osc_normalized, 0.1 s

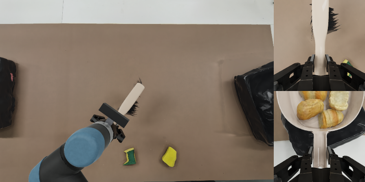R 472 -812 221, 4 39 -92, 100 -9 1, 28. L 424 80 200, 13 -10 -99, -59 -81 0, 21. Camera 449 2 874, 15 -2 -99, -2 -100 2

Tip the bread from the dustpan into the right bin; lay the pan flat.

[0.073, -0.095, -0.002, -0.017, 0.001, 0.062, 0.99, 0.002, 0.007, 0.000, 0.000, 0.000, 0.000, 0.99]
